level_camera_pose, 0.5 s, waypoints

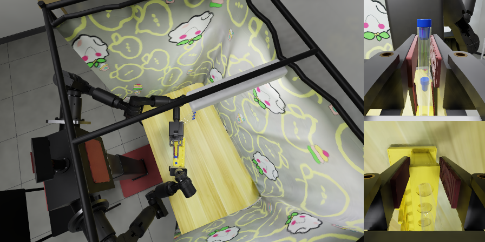R -37 1143 29, -9 99 14, -99 -10 5, 35. L -36 995 95, 0 -8 -100, -100 1 0, 14. Camera 1227, 0 95 30, 100 0 0
R491786257491599514401490505035 L491749274500492400400501500014

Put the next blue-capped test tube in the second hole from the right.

R491786257491599514401490505030 L491753275502492400400500498007
